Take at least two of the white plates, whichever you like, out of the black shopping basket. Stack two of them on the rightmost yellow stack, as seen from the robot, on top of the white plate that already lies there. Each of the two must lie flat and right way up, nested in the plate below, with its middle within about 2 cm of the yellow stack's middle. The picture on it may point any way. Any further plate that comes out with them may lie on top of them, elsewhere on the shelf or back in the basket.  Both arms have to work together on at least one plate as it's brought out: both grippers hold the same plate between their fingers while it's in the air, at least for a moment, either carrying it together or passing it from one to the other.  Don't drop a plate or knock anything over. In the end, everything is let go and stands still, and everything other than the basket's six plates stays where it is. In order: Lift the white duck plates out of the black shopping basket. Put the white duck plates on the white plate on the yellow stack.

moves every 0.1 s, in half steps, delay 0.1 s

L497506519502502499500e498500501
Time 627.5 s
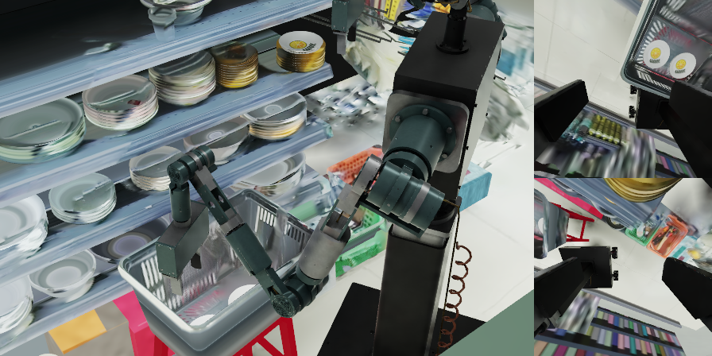C537 R557745729503600499540500592080e612724766 L458792541500600500538500592080e514776512

L492524569506510499500e493496505
L498546629513516499500e489494511
L519564672516520496500e487492514
L548578690518520490500e484490518
L576584683515516485500e484490520
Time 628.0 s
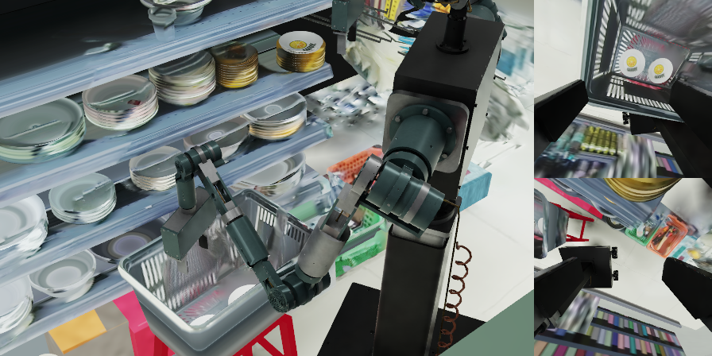C537 R557745729503600499540500592080e612724766 L461802572502599511549489587080e512775515

L588580651513512484500e487490521
L582566611509508485500e491494515
L554544560504504490500e493494509
L519518518e497498503
L500504500
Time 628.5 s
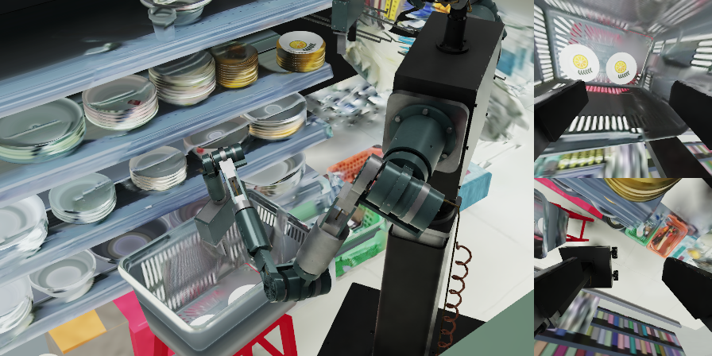C537 R557745729503600499540500592080e612724766 L480818603515597520554475580080e510773518

hold
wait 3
L499514503501502497500e500500500
L501550506504506494500e506504498
L501594506507510491500e511508491
L504628500509512490500e514510487
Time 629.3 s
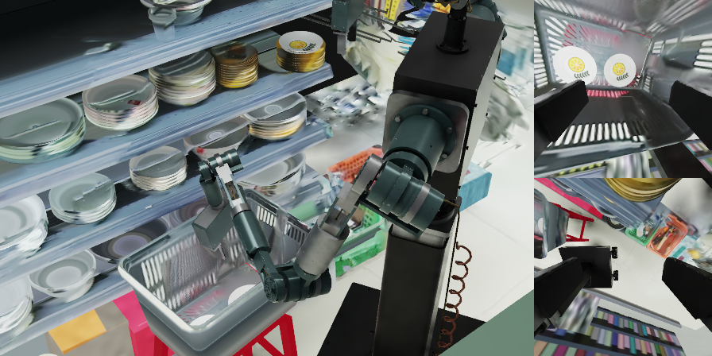C537 R557745729503600499540500592080e612724766 L479825605518596522556471577080e510774518

L506646489511510491500e517512484
L510652476509508492500e519514483
L511640465508506494500e516512487
L511612465507504497500e513510486
L506570473e508506492
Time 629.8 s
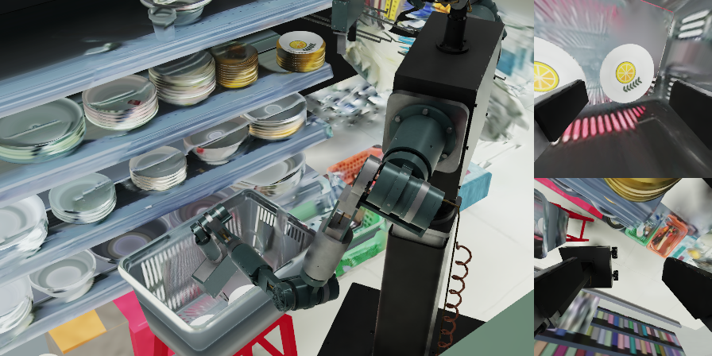C537 R557745729503600499540500592080e612724766 L481859602526592529561460569080e514776515

L503526488e503502497
L501504497
hold
hold
hold
L497512497500500500460
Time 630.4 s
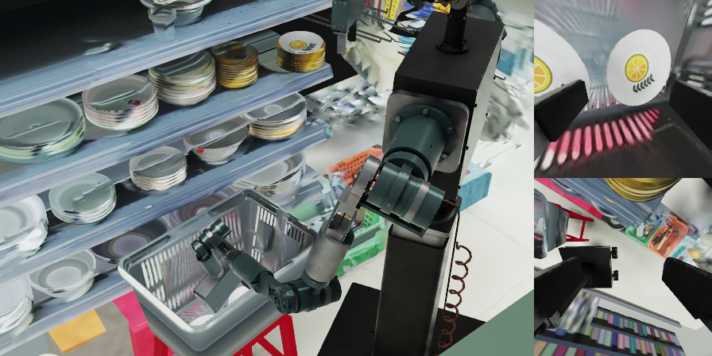C537 R557745729503600499540500592080e612724766 L482868599528591530561459568080e515777514

L494524496500500500460
L496528495500500500467
L495526498500500500481
L496526495500500500492
L497520497
